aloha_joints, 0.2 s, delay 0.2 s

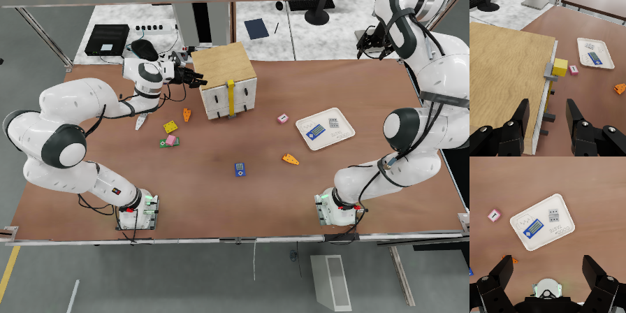R joints 0 -7 -6 -94 0 86 0, 501 -577 484, -3 0 -100, -10 -100 0, 88. L joints -30 -10 0 -133 -81 148 94, 508 155 369, 32 -78 -54, -89 -43 11, 46. Camera -274 -8 1192, 41 1 -91, -1 -100 -2
[-0.527, -0.171, -0.005, -2.314, -1.406, 2.580, 1.632, 0.52, 0.006, -0.126, -0.110, -1.641, -0.004, 1.498, 0.001, 1.00]

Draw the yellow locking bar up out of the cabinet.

[-0.556, -0.039, 0.003, -2.239, -1.748, 2.462, 2.084, 0.52, 0.006, -0.126, -0.110, -1.641, -0.004, 1.498, 0.001, 1.00]
